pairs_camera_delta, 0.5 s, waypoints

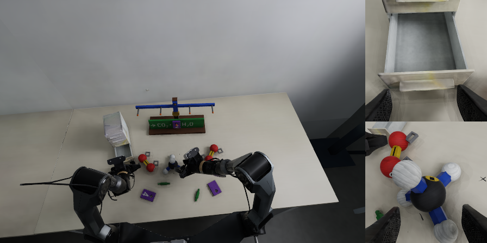R -8 219 967, -73 9 67, 61 -36 71, 65. L -302 223 1016, -22 -23 95, 95 -28 15, 68. Camera 983, -3 -56 -83

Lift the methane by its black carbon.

R: position x=-37 y=+3 z=+27 rotation rx=+0.1 ry=-0.1 rz=-0.1 grip=-2 | L: position x=+0 y=+0 z=+0 rotation rx=+0.0 ry=-0.1 rz=+0.3 grip=+1
